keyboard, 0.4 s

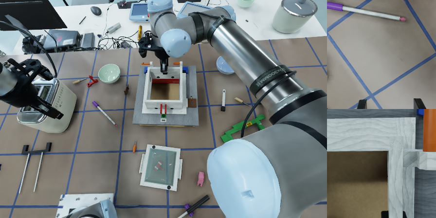R -26 584 463, 0 100 -2, 4 2 100, 11. L -404 462 207, -1 100 0, 86 0 -52, 47. Camera 795, -5 91 41, 100 6 0

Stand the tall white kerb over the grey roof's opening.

R> f2 x11 L> x1
